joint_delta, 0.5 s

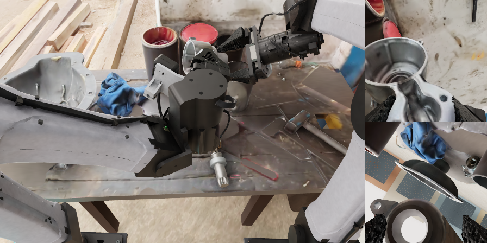R joints 0 101 82 -54 -61 75, 369 -80 213, 14 87 -46, -86 -12 -50, 69. L joints -62 85 41 44 -60 -74, 306 -32 263, 100 -4 -1, 0 -27 96, 48. Camera -90 -7 567, 62 3 -78, 4 -100 -1

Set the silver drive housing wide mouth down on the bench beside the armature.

R523485476591512557501 L500500500499500501457
